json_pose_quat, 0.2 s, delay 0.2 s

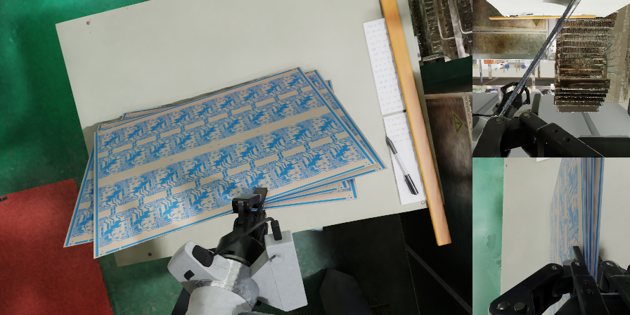R 432 235 1125, 57 -5 -82, -74 -46 -49, 11. L 285 718 1052, 54 -83 -16, 84 55 0, 88. Camera 580 282 1867, -13 2 -99, 33 -94 -6
{"right": {"position": [0.432, 0.235, 1.125], "rotation": [0.136, -0.811, 0.502, -0.268], "gripper": 0.011}, "left": {"position": [0.285, 0.718, 1.052], "rotation": [0.571, 0.360, 0.670, -0.309], "gripper": 0.088}}

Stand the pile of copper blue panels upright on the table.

{"right": {"position": [0.487, 0.291, 1.131], "rotation": [0.079, -0.858, 0.483, -0.159], "gripper": 0.025}, "left": {"position": [0.284, 0.717, 1.051], "rotation": [0.569, 0.361, 0.670, -0.311], "gripper": 0.087}}
